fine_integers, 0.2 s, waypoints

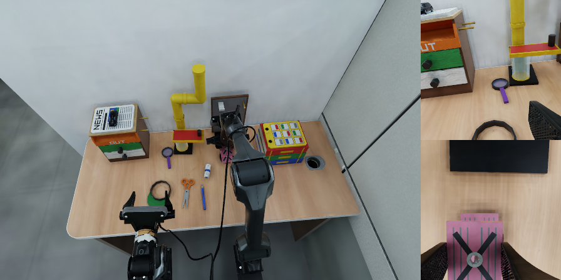R 401 -120 80, 17 0 -99, 4 -100 1, 47. L 181 159 160, 97 3 -24, -1 -99 -12, 99. Camera -118 -34 916, 55 -2 -83, -7 -100 -2
40079,-11962,8048,31254,640,2671,4740,18059,15947,16037,-24012,1238,-18704,9940

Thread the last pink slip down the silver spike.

40096,-11895,5985,31240,650,2667,4167,18060,15941,16054,-24011,1234,-18714,9940
